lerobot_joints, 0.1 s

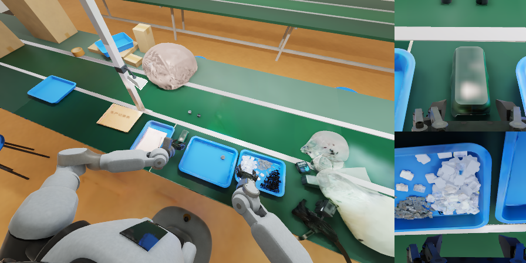R joints -28 28 -39 122 -86 16 -60, 495 -236 132, 71 0 -71, 1 100 0, 69. L joints 40 -40 36 -104 -85 9 -55, 534 209 21, 72 4 -70, 7 -100 1, 63. Camera 171 -101 922, 46 23 -86, 42 -91 -2
{"right_j1.pos": -28.4, "right_j2.pos": 28.5, "right_j3.pos": -38.6, "right_j4.pos": 121.8, "right_j5.pos": -85.7, "right_j6.pos": 15.6, "right_j7.pos": -59.9, "right_grip.pos": 68, "left_j1.pos": 39.5, "left_j2.pos": -39.9, "left_j3.pos": 36.0, "left_j4.pos": -103.7, "left_j5.pos": -84.8, "left_j6.pos": 9.5, "left_j7.pos": -55.4, "left_grip.pos": 62}

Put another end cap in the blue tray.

{"right_j1.pos": -28.4, "right_j2.pos": 28.5, "right_j3.pos": -38.6, "right_j4.pos": 121.8, "right_j5.pos": -85.7, "right_j6.pos": 15.6, "right_j7.pos": -59.9, "right_grip.pos": 69, "left_j1.pos": 39.2, "left_j2.pos": -39.3, "left_j3.pos": 35.5, "left_j4.pos": -105.2, "left_j5.pos": -85.7, "left_j6.pos": 10.5, "left_j7.pos": -56.6, "left_grip.pos": 62}
